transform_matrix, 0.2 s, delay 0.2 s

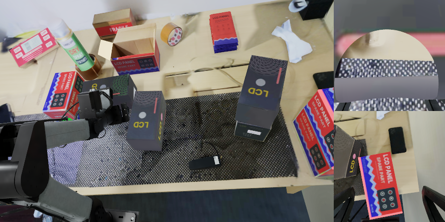R 279 -362 307, 45 -1 -89, -2 -100 1, 98. L 383 356 19, 64 8 -76, 16 -99 4, 98. Camera 11 -10 705, 47 20 -86, 9 -98 -18
right matrix: 0.891 -0.016 0.453 0.279 -0.011 -1.000 -0.015 -0.362 0.454 0.008 -0.891 0.307; gripper: 0.098
left matrix: 0.750 0.158 0.642 0.383 0.143 -0.987 0.075 0.356 0.645 0.035 -0.763 0.019; gripper: 0.098

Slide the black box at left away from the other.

right matrix: 0.891 -0.016 0.454 0.279 -0.011 -1.000 -0.015 -0.362 0.454 0.008 -0.891 0.307
left matrix: 0.718 0.183 0.671 0.400 0.147 -0.983 0.112 0.364 0.680 0.018 -0.733 0.034
